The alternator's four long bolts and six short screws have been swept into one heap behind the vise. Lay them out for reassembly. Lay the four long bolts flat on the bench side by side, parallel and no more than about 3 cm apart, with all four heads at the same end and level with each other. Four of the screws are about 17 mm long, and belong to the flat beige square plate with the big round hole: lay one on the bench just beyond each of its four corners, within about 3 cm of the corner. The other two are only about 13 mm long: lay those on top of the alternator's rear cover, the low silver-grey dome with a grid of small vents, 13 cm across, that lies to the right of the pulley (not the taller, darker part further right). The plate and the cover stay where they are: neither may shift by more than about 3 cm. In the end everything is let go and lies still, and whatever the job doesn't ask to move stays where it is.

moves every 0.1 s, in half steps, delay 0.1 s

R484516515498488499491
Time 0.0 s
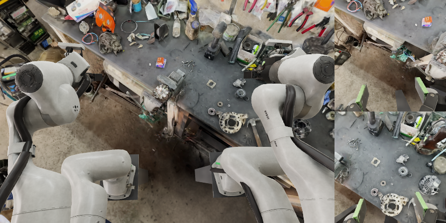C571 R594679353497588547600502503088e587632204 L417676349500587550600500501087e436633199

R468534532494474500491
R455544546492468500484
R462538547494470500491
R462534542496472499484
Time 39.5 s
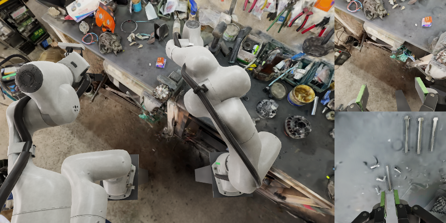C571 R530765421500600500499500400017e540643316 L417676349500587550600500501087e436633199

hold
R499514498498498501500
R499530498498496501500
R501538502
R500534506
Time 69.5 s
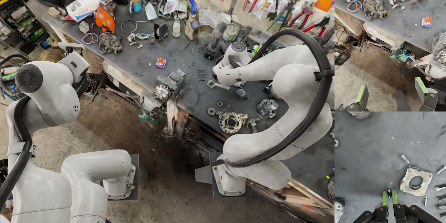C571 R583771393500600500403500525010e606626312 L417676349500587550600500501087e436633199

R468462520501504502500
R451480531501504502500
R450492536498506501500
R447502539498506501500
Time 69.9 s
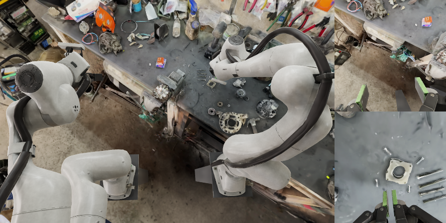C571 R576764398500600500404500527010e603624311 L417676349500587550600500501087e436633199

R450502542500506500500
R454500541
R451500539499504498500
R449500540499506498500
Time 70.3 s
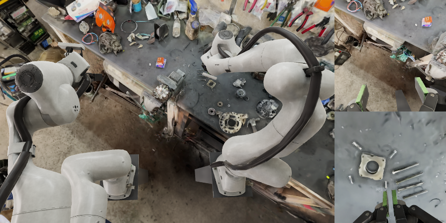C571 R565764406500600500405500531010e600629317 L417676349500587550600500501087e436633199

R449500540500506500500
R451500539500506500500
R454502541
R450502542499506498500
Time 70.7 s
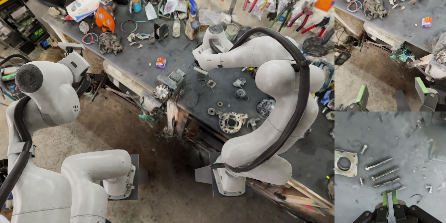C571 R555764414500600500406500534010e596634323 L417676349500587550600500501087e436633199

R449500540500506500500
R455500538500504500500
R463500532498504501500
R470500526
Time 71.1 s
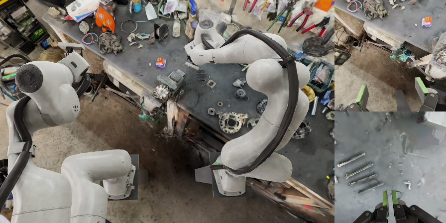C571 R545765421500600500407500538010e592639329 L417676349500587550600500501087e436633199

R483498513
R487498512500502500500
R487500512
R481500514500502500500
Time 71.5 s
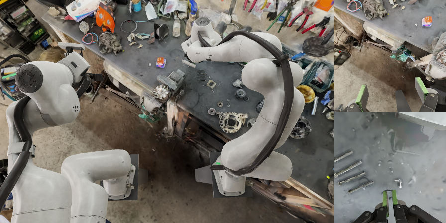C571 R541765425500600500408500539010e589643331 L417676349500587550600500501087e436633199

R486500510
R488498510
R488500510500502500500
R486500510
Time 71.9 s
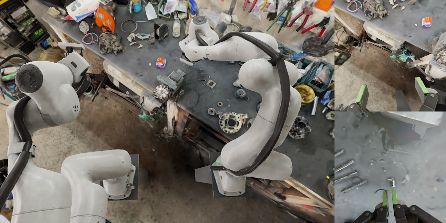C571 R538765427500600500408500540010e588644333 L417676349500587550600500501087e436633199

R490500509
R497498505
hold
hold
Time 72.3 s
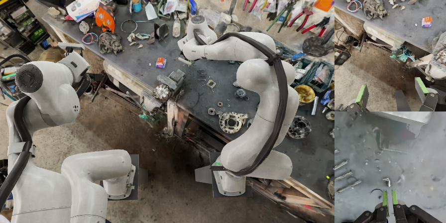C571 R536765428500600500408500540010e586646333 L417676349500587550600500501087e436633199

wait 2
R500514500500506500500
R500530500498510501500
R498538501
R497532505
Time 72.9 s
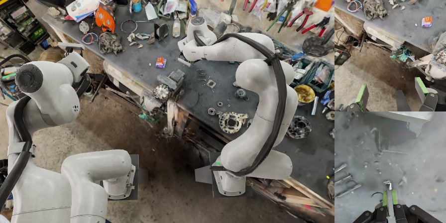C571 R536769428500600499410501544010e586647334 L417676349500587550600500501087e436633199

R499518504
R499512502
R499508502502500499490
R499504504502500499490
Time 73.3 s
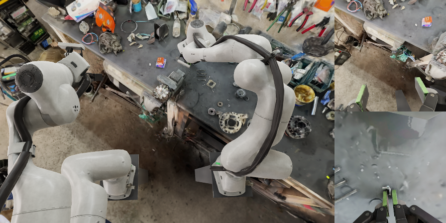C571 R536772428500600499410501544009e586650336 L417676349500587550600500501087e436633199

R499502502502500499492
R501502502500500500495
R500492500500500500495
R499482498500500500495
R499460498
